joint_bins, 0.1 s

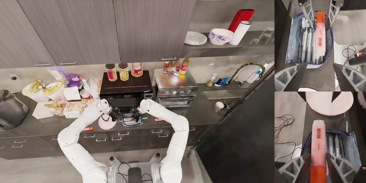R joints 15 -59 -24 -79 63 23 53, 477 13 106, -2 57 -82, 100 3 0, 24. L joints -22 -44 27 -83 -56 23 -64, 475 111 140, 1 -52 -85, -100 -2 0, 44. Camera -96 -18 1129, 67 -4 -74, -6 -100 -1

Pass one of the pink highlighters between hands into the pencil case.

128 128 128 128 128 128 128 0 130 125 127 127 126 130 133 150
